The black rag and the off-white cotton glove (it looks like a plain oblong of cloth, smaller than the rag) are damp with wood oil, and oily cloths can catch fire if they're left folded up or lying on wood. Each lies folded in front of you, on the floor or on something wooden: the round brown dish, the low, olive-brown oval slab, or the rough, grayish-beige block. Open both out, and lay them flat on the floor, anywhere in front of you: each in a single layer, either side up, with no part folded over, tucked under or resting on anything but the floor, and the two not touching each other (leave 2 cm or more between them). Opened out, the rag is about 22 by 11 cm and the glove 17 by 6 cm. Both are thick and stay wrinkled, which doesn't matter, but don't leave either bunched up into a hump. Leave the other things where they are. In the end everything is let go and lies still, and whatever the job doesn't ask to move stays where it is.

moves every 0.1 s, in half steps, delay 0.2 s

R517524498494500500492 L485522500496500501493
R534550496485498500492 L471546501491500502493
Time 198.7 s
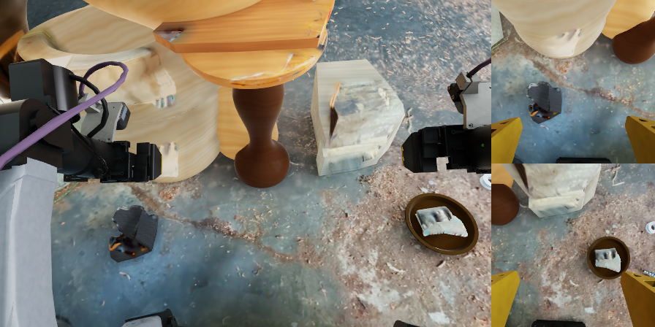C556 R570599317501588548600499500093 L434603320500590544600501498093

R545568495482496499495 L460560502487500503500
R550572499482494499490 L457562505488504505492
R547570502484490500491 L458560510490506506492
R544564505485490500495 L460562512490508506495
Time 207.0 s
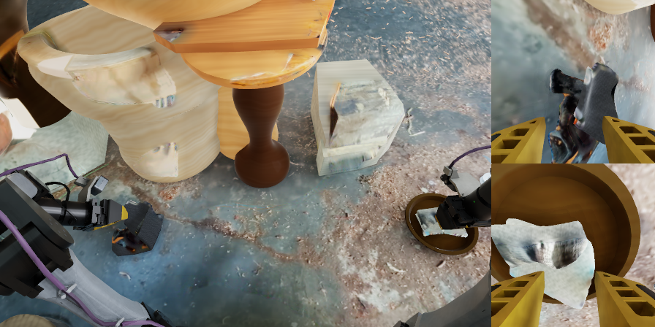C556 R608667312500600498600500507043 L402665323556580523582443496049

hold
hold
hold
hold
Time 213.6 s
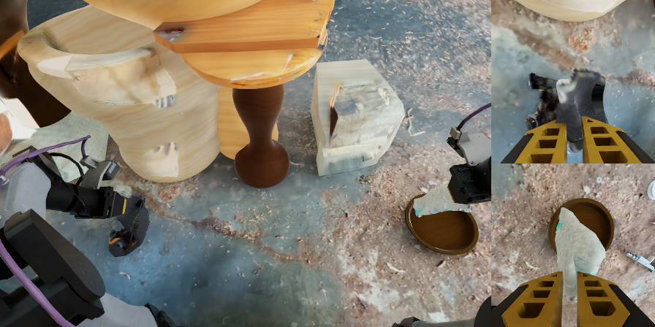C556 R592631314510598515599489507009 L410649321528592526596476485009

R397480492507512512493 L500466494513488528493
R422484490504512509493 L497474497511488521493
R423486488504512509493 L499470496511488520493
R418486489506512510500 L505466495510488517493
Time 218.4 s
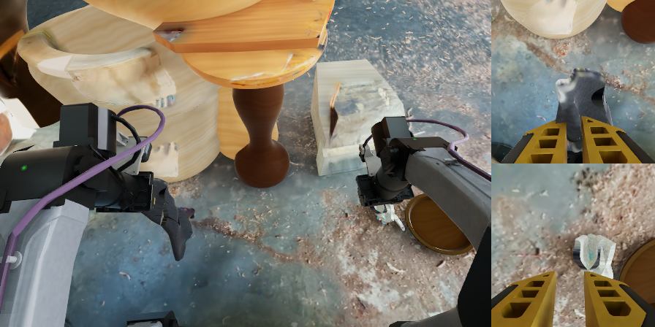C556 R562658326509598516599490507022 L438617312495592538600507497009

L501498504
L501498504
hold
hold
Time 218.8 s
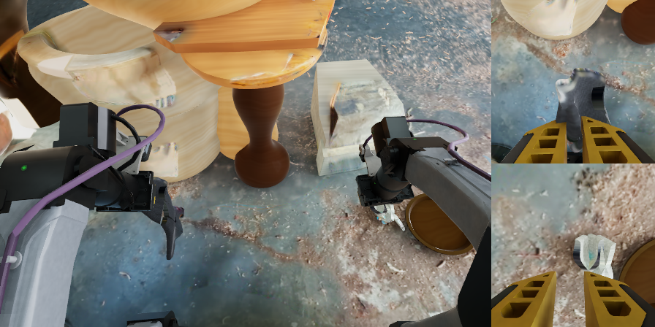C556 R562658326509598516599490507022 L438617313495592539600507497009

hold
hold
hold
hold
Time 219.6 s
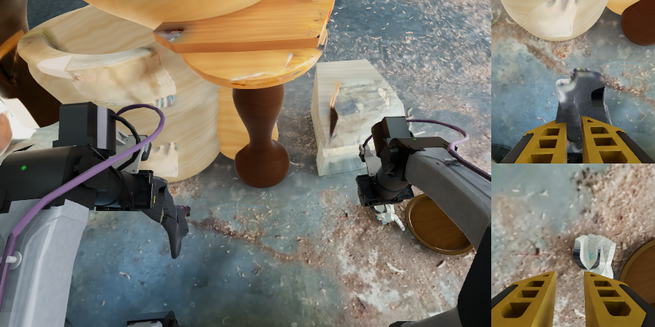C556 R562658326509598516599490507022 L438616313495592539600507497009

hold
hold
hold
hold
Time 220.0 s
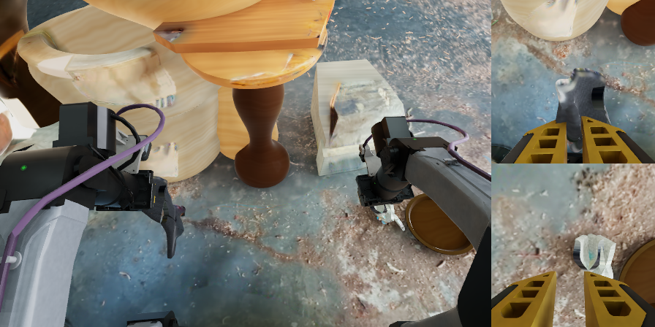C556 R562658326509598516599490507022 L438616313495592539600507497009

hold
hold
hold
hold
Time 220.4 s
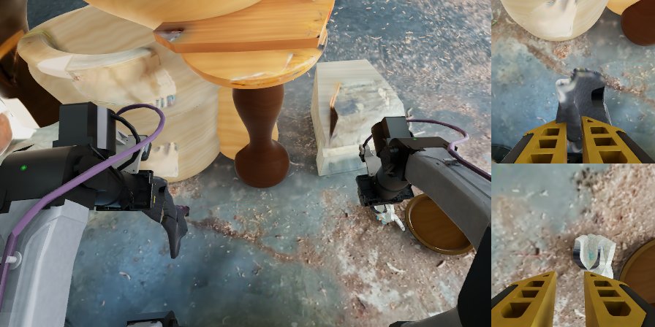C556 R562658326509598516599490507022 L438616313495592539600507497009

hold
hold
hold
hold
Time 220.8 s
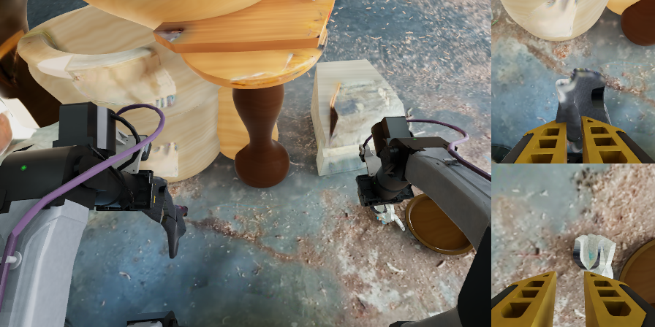C556 R562658326509598516599490507022 L438616313495592539600507497009

hold
hold
hold
hold
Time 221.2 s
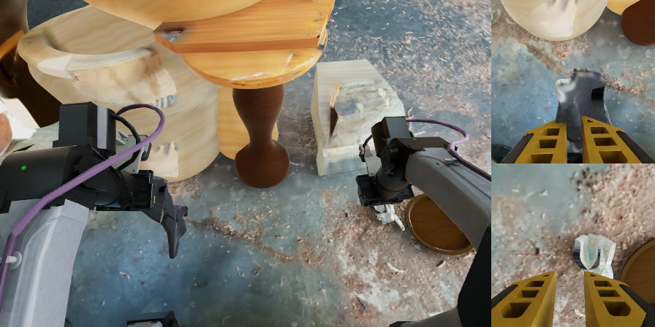C556 R562658326509598516599490507022 L438616313495592539600507497009

hold
R500504500501500498500 L491530496488496499493
R500506500499502496500 L483558494476494496493
R500508500500502494500 L478578490469494494493
R501508502500504492500 L460588487468496496493
R503508503501504490500 L450582487474500497493
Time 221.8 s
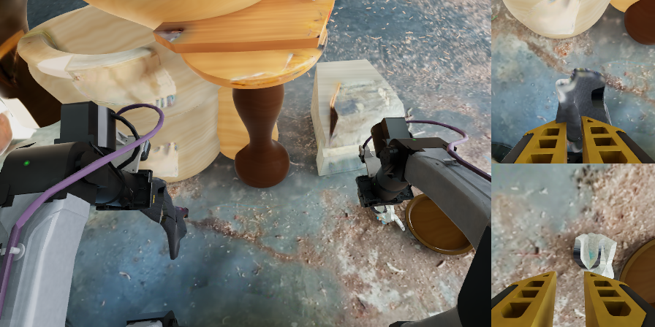C556 R562658325510598515599489507022 L435621313494594533600506501009

R505506505503506490500 L454562488482502497493
R506506508503506490500 L451554491484506498493
R506506510505506489500 L446552492486508498493
R505506512505504489500 L440554493486508498493
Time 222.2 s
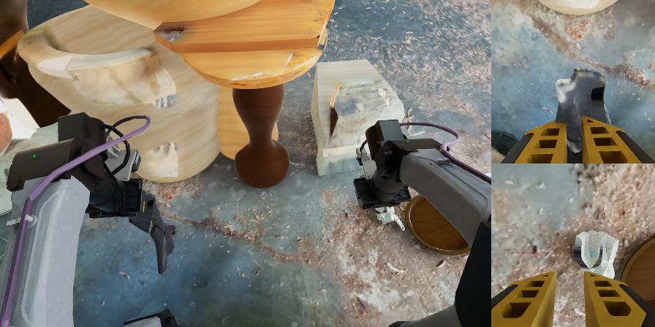C556 R562660325513598513599486506022 L425630312491597522600508505009

R505506512505504489500 L438558490484510498493
R505506512505506489500 L438558492484510498493
R506506510505506489500 L438558490486510496493
R506506510505506489500 L438560490486510496493
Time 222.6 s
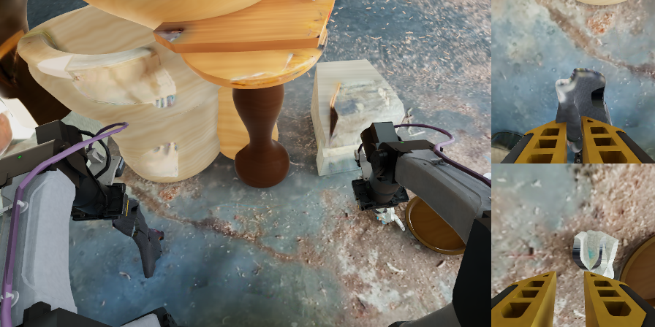C556 R562661325517598512598482506022 L413636312489598517599510505009

R508506510505506489500 L437562488487510495493
R507504512504506491500 L447558488487510495493
R506504510505506489500 L445560490487510493493
R506506510505506489500 L445560490489510493493
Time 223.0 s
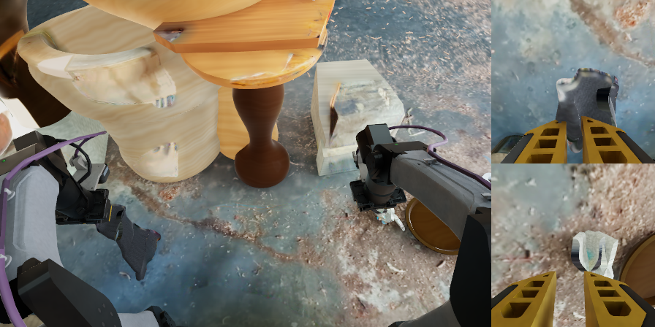C556 R562663325521597512598478504022 L401643312489599512599511505009

R505504512505506489500 L449554491491508494493
R505506512505506489500 L446552494493508494493
R508506510505506489500 L443550497493508494493
R508504510505506489500 L449544499493508494493
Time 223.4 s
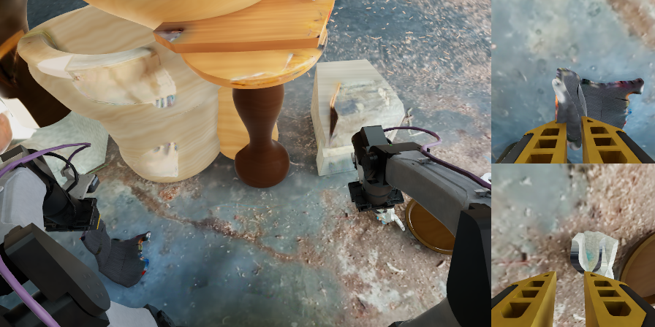C556 R562664325525596511597475503022 L391651311490599507599509504009

R508504510505506489500 L445548498495506495493
R506506510504506486500 L443550496495506495493
R506504510505504489500 L456542495496506493493
R506504510505506489500 L460542496496506493493
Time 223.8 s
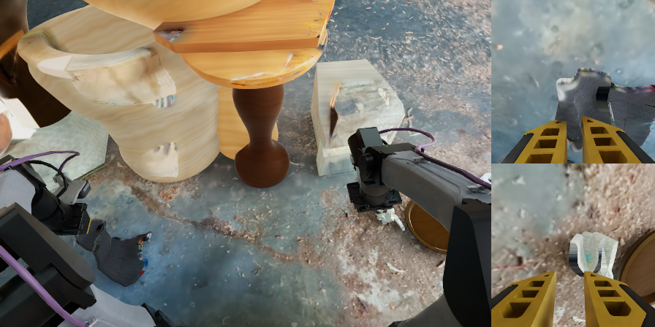C556 R563665325528595510596471502022 L381658311491600505600508503009

R508502510505506489500 L466538497496506493493
R508504510505506489500 L468538498496506493493
R506502510504504491500 L481532493496504493493
R506500510506504491500 L488528491496504493493
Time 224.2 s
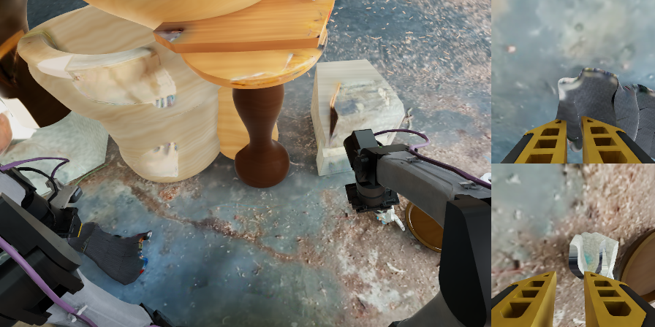C556 R563667325532594509595468501022 L373663311492600504600508502009

R506498510506504491500 L490526491496504493493
R504500509504504491500 L488526491496504491493
R504500507504504491500 L490526489496502491493
R504500507504504493500 L495524488496502491493
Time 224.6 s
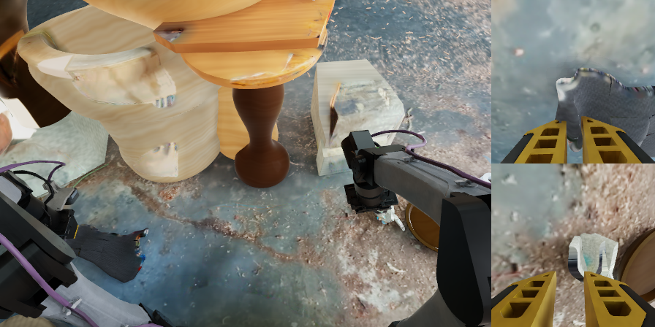C556 R563667325534594509594466500022 L369666312492600503600508501009

R506498510506504493500 L496524491496504491493
R506498510504504493500 L498524491496504491493
R504500507504502493500 L498524491496502491493
R502500507 L503520490496502491493
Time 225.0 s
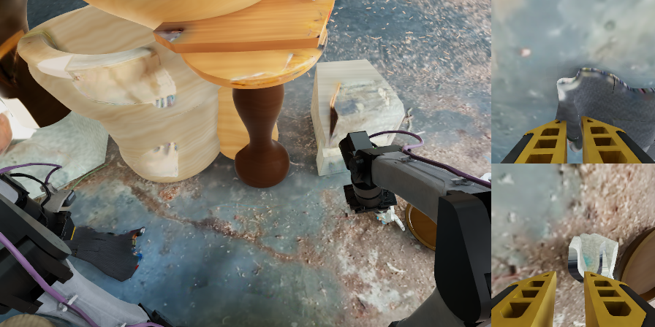C556 R564668326536593509593464499022 L366668312492600503600508501009

R502496507 L507516489496502491493
R503498505 L509514490496502491493
R501498504 L511514488496502491493
R501498504 L511514488496502491493
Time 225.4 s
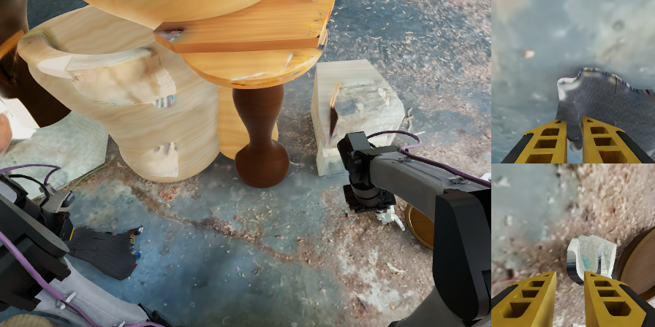C556 R564668326538592509593462498022 L365669312492600503600508501009

L513514489496502491493
L513514489496502491493
L512510493498502493493
L512506495500502494493
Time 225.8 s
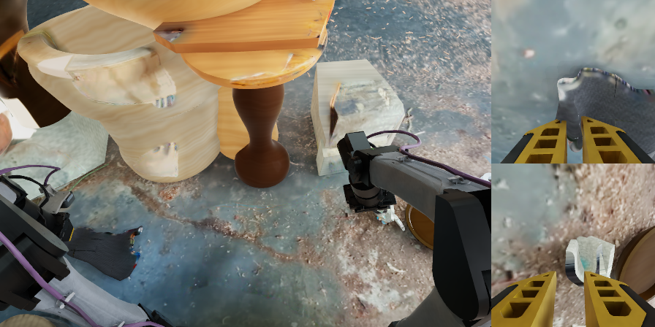C556 R564668326538592510592462498022 L365670311493600502600507501009

L512504495
L512504495
L512504495
L512504495
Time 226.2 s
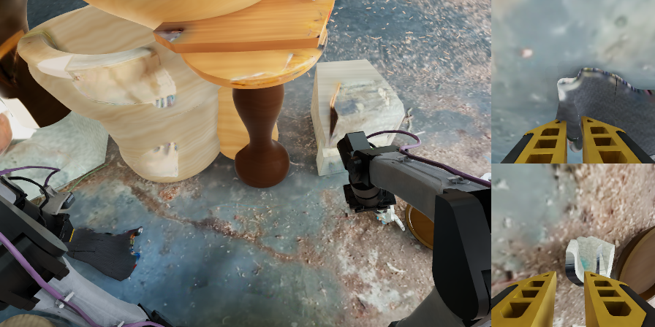C556 R564668326538592510592462498022 L365670311494600503600506500009

L510504494
L510504494
L510504494
L510504494
L507502496
L505502495
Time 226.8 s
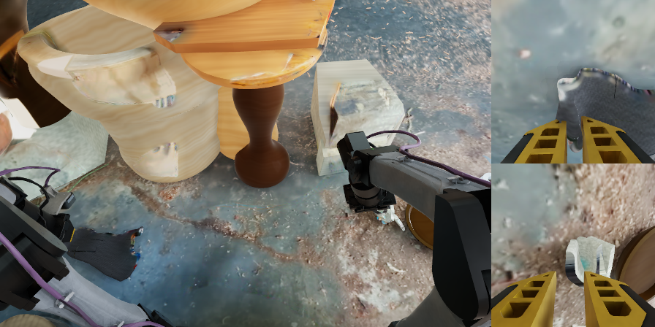C556 R564668326538592510592462498022 L365670311495600503600505500009

L505500497
L505500497
hold
hold
hold
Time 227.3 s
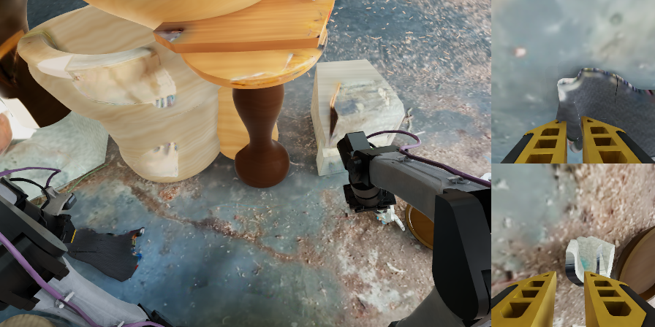C556 R564668326538592510592462498022 L366671311496600502600504500009

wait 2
R501504502
R503510503
R504510501
R506514502
R509516498
R509518496
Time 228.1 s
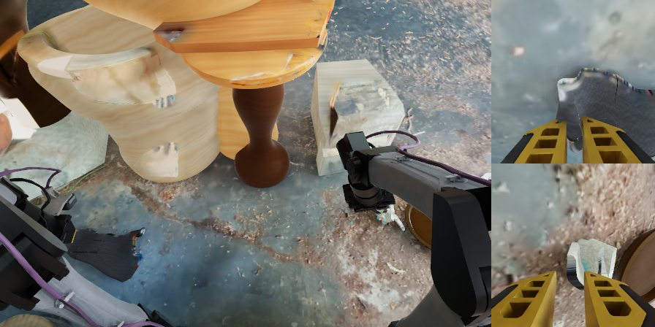C556 R564668327538592510592462498022 L366671311496600502600504500009

R512520493
R513524491
R513524489
R516526486
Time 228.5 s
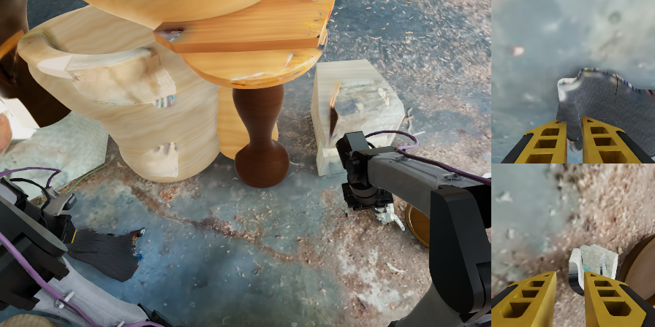C556 R564670329538592513593462497022 L366671310496600502600504500009

R518528486494500500500
R517526484494500500500
R515524483492498500500
R513522481492498500500
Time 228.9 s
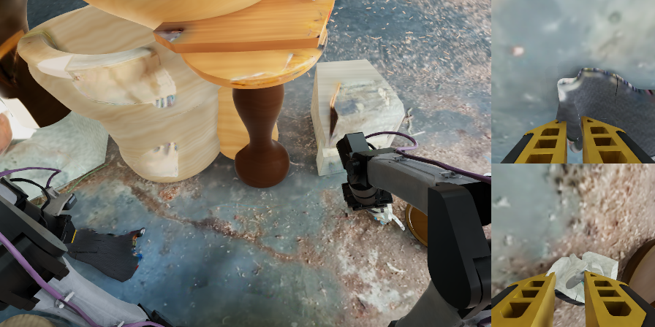C556 R564671330538592513593462496022 L366671310496600502600504500009

R513522481492500500500
R513522481492500500500
R512522478492500500500
R509518480492500500500
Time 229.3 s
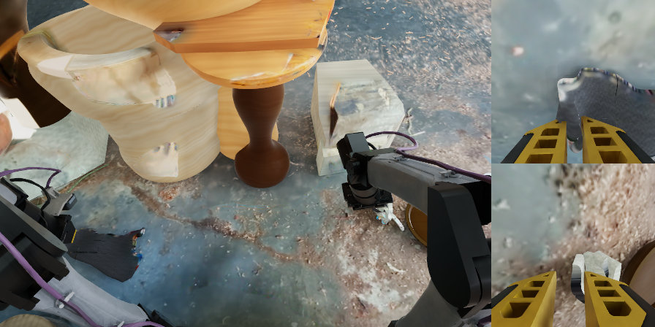C556 R565672330538592513593462497022 L366671310496600502600504500009

R500500500500500500500
hold
hold
hold
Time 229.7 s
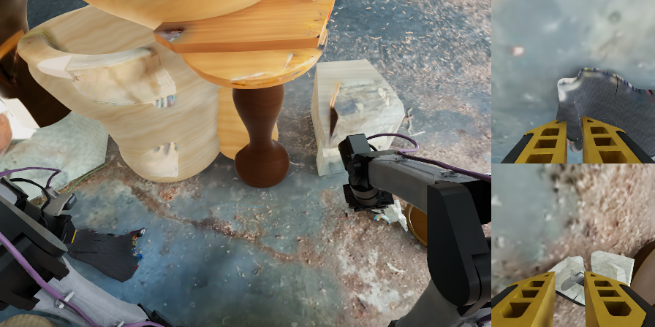C556 R565672329538592513592462497022 L366671310496600502600504500009

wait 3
L498498499499500502538
L498500499499500502538
L498498501499500502526
hold
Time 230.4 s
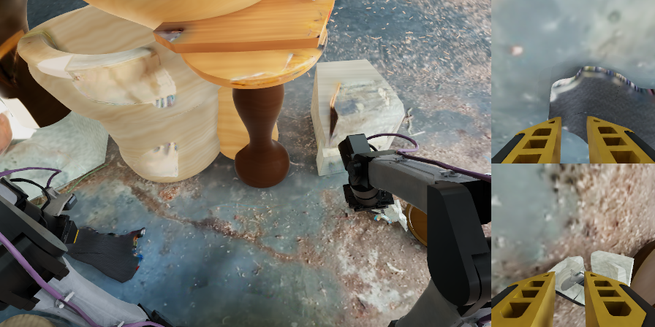C556 R565672329538592513592462497022 L366671310496600502600504500045

L496498501
L494498500
R491474496499500502500 L493454502503498505509
R482446489499498504500 L493410502504498507509
R482436489499498512500 L493382504506500510513
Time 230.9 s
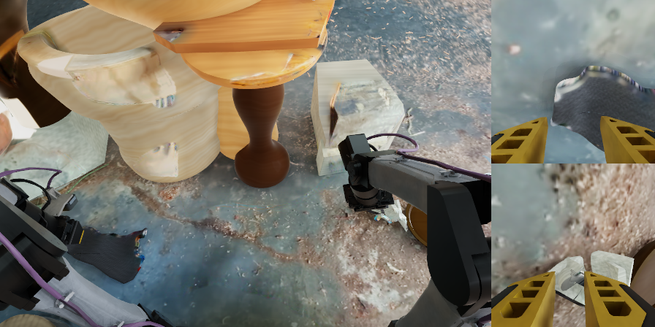C556 R565672329538592513592462497022 L367671310497600501600503500049

R484430490499498520500 L488370507509500513508
R486430492502496525500 L493384504508498510500
R487440495503496521500 L498422499503498505500
R488448491501496519500 L502440499501500502509
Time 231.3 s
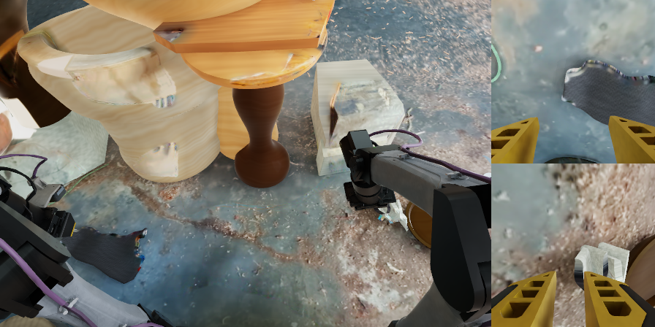C556 R564667329533594511594467497022 L366654311492600505600508500061

R486452492502494517500 L500446500503500505509
R486450496502494517500 L496442501505498505505
R488448499504494516500 L491440504506498508500
R487450501505494514500 L490442506506500510500
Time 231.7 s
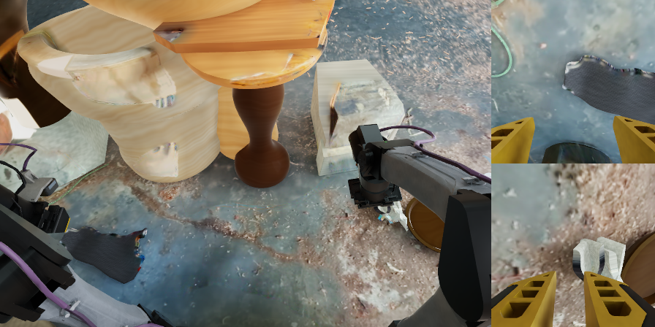C556 R564665327527596509596473498022 L367649310494600504600506500070

R488454499505494514500 L492450506506500508500
R488454499505496512500 L492454506506500508500
R490454499505496512500 L490456506506500508500
R490452499508496510500 L492456506506500508500
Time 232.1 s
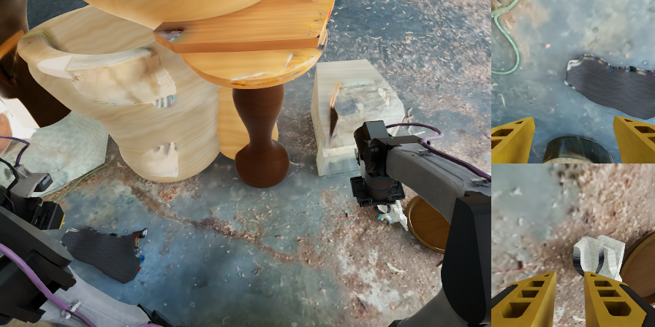C556 R564664327523597508597477499022 L367644310493600504600507500070

R489452501508496510500 L492456508506500508500
R489456501508496508500 L492462508506500508500
R491458502506496508500 L490466508506500508500
R491460502506496508500 L490472506506500508500
